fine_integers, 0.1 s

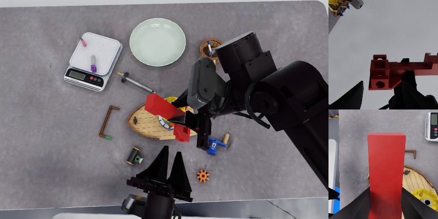R 296 -9 282, 0 73 -68, 98 -14 -15, 32. L 216 -5 245, 97 -25 -3, 19 67 72, 41. Camera 148 13 748, 32 0 -95, 0 -100 0
29579,-931,28222,-18802,-15337,-6616,3182,21565,-464,24471,8152,14002,4324,4111

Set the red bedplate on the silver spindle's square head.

29405,-656,28471,-18528,-15342,-6730,0,21571,-495,24450,8191,13983,4335,4120
